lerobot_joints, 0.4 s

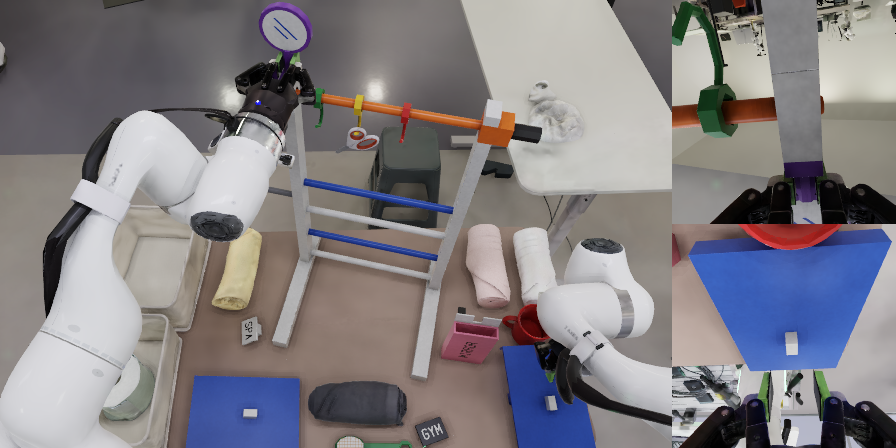R joints 30 -22 -38 -137 -15 95 1, 330 -490 134, -39 -2 -92, 4 -100 0, 42. L joints -33 8 11 -77 66 172 113, 704 61 667, 97 -25 0, 25 97 0, 19. Camera 3 -10 1233, 55 0 -84, -1 -100 0
{"right_j1.pos": 29.7, "right_j2.pos": -21.7, "right_j3.pos": -37.5, "right_j4.pos": -136.5, "right_j5.pos": -15.5, "right_j6.pos": 95.1, "right_j7.pos": 1.4, "right_grip.pos": 48, "left_j1.pos": -32.8, "left_j2.pos": 7.8, "left_j3.pos": 10.7, "left_j4.pos": -77.2, "left_j5.pos": 66.1, "left_j6.pos": 171.5, "left_j7.pos": 113.4, "left_grip.pos": 21}

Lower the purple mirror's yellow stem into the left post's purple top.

{"right_j1.pos": 29.7, "right_j2.pos": -21.7, "right_j3.pos": -37.5, "right_j4.pos": -136.5, "right_j5.pos": -15.5, "right_j6.pos": 95.1, "right_j7.pos": 1.4, "right_grip.pos": 48, "left_j1.pos": -32.9, "left_j2.pos": 7.8, "left_j3.pos": 10.6, "left_j4.pos": -77.2, "left_j5.pos": 65.1, "left_j6.pos": 171.4, "left_j7.pos": 114.3, "left_grip.pos": 5}
